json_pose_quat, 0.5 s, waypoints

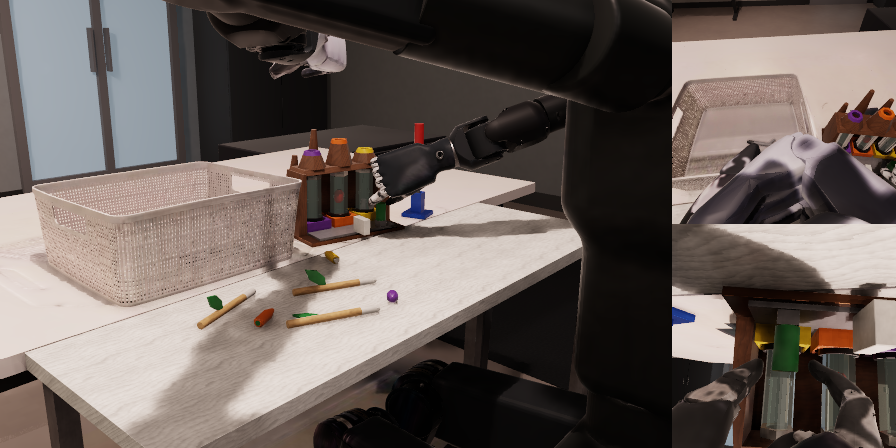R 539 -134 54, 77 -18 -62, 17 98 -7, 33, tips 6 92 171, 8 147 180, -12 101 122, -23 102 122, -37 101 124. L 469 136 304, 84 -7 -53, -9 -100 0, 41, tips 29 103 164, 31 167 168, 30 111 106, 50 114 101, 65 118 97. Camera -250 746 357, 69 -67 -28, -70 -72 0
{"right": {"position": [0.539, -0.134, 0.054], "rotation": [0.434, 0.064, 0.896, -0.067], "gripper": 0.033, "thumb": [0.006, 0.092, 0.171], "index": [0.008, 0.147, 0.180], "middle": [-0.012, 0.101, 0.122], "ring": [-0.023, 0.102, 0.122], "little": [-0.037, 0.101, 0.124]}, "left": {"position": [0.469, 0.136, 0.304], "rotation": [0.021, 0.874, -0.037, 0.483], "gripper": 0.041, "thumb": [0.029, 0.103, 0.164], "index": [0.031, 0.167, 0.168], "middle": [0.030, 0.111, 0.106], "ring": [0.050, 0.114, 0.101], "little": [0.065, 0.118, 0.097]}}

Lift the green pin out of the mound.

{"right": {"position": [0.538, -0.132, 0.043], "rotation": [0.432, 0.062, 0.898, -0.062], "gripper": 0.000, "thumb": [0.007, 0.097, 0.169], "index": [0.008, 0.139, 0.178]}, "left": {"rotation": [0.022, 0.874, -0.036, 0.483], "gripper": 0.045, "thumb": [0.029, 0.104, 0.164], "index": [0.031, 0.166, 0.168]}}
